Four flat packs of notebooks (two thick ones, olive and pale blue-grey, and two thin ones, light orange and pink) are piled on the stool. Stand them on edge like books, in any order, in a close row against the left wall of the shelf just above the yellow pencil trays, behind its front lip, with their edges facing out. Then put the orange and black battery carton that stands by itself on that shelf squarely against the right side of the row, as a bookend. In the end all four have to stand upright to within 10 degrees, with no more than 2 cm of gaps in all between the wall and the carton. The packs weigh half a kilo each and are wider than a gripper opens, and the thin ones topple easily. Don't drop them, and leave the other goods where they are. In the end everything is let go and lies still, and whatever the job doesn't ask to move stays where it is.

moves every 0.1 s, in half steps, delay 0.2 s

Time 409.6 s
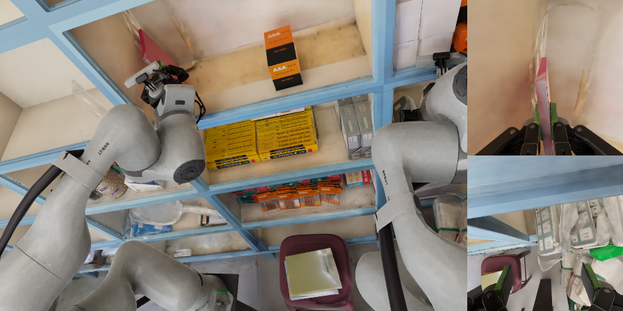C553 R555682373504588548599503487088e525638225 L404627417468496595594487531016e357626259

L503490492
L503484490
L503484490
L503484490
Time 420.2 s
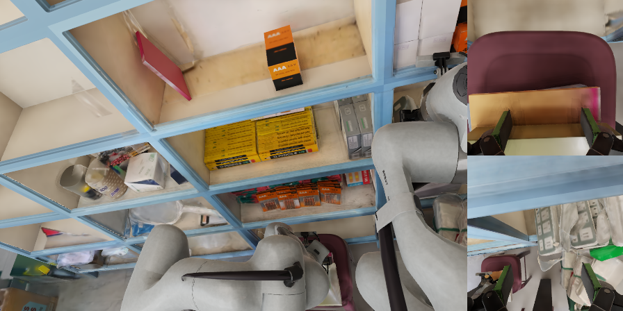C553 R555682373504588548599503487088e525638225 L463843341502594533600499497088e461687285

L491458487
L492430497
L493408487511510507500
L496392474517518511500
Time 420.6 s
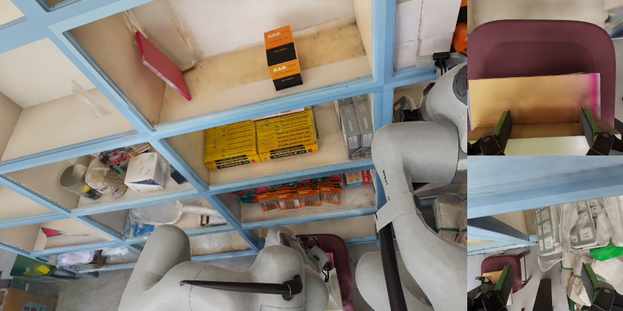C553 R555682373504588548599503487088e525638225 L463842337502594533600499498088e460686280

L496398458525528516500
L493414446532534519500
L493428442536538521500
L496438448538538521500
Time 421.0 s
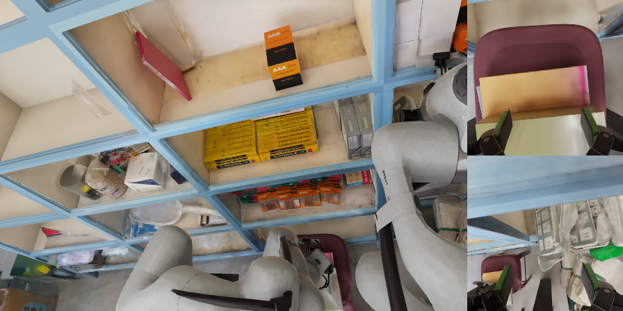C553 R555682373504588548599503487088e525638225 L464833333502593538599503489088e455680271

L496442456538536521500
L501444460538534521500
L503444464538532523500
L507446461536530523500e407472426
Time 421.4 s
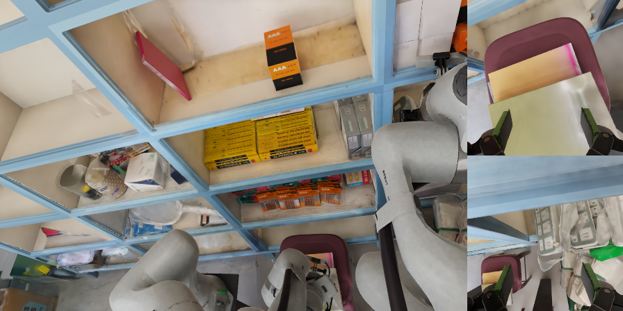C553 R555682373504588548599503487088e525638225 L463828322501585553593519468088e440677247

L512448457534530525500e419468445
L516448452532530527500
L518450452532528527500
L518452450533528529500
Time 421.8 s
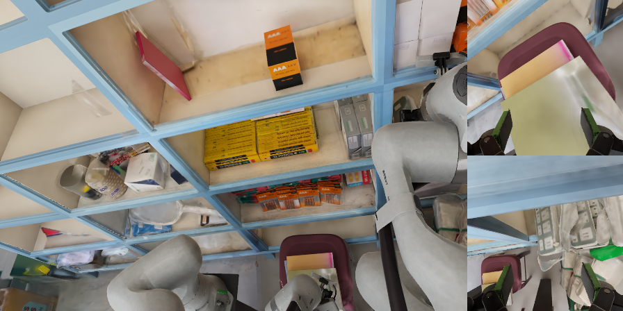C553 R555682373504588548599503487088e525638225 L463824316501576565584535459088e428676237

L516456450533528531500
L514462449533528533500
L510470449533528537500
L510476451531526537500
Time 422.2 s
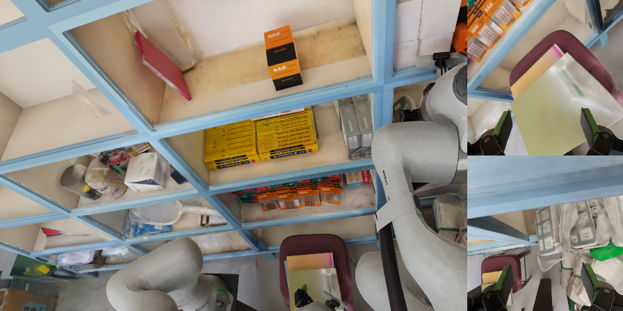C553 R555682373504588548599503487088e525638225 L465819308501563577570555454088e421674233

L512484455532524539500e472530478
L514492459532524539500e472546476
L515502467534524539500
L513516469534522539500
